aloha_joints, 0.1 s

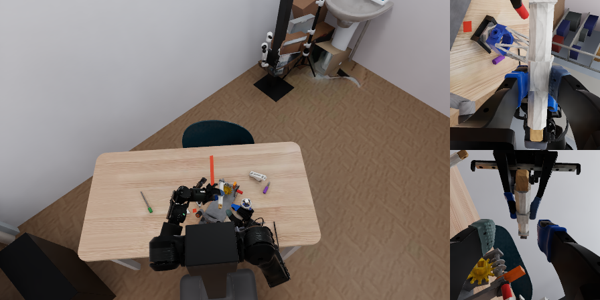R joints -17 24 -6 78 -37 -23 70, 210 -82 176, 68 70 24, 18 -48 86, 43. L joints -19 -9 18 91 -75 27 72, 274 -40 194, 9 -84 -53, 16 -51 84, 20. Camera -162 -38 1334, 50 -3 -86, -8 -100 -1
[-0.335, -0.165, 0.316, 1.588, -1.314, 0.478, 1.255, 0.21, -0.300, 0.417, -0.104, 1.368, -0.654, -0.410, 1.226, 0.45]

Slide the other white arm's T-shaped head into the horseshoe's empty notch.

[-0.334, -0.142, 0.332, 1.546, -1.311, 0.462, 1.245, 0.00, -0.300, 0.417, -0.105, 1.368, -0.654, -0.411, 1.226, 0.46]
